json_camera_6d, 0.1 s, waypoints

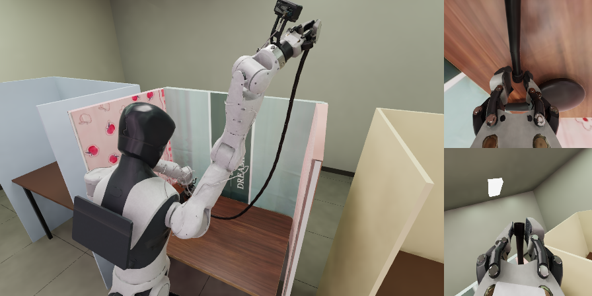R 277 -363 631, 78 -63 4, 56 66 -51, 22. L -211 390 1568, 21 88 43, -81 40 -43, 22. Camera 1079, 0 -90 -44
{"right": {"position": [0.277, -0.363, 0.631], "rotation": [-0.297, -0.417, -0.859, 0.557, 0.655, -0.511], "gripper": 0.022}, "left": {"position": [-0.211, 0.390, 1.568], "rotation": [0.549, 0.257, -0.795, -0.810, 0.400, -0.430], "gripper": 0.022}}

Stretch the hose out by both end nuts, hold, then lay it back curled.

{"right": {"position": [0.264, -0.362, 0.673], "rotation": [-0.304, -0.413, -0.859, 0.541, 0.667, -0.512], "gripper": 0.000}, "left": {"position": [-0.208, 0.392, 1.565], "rotation": [0.551, 0.264, -0.791, -0.809, 0.403, -0.429], "gripper": 0.000}}
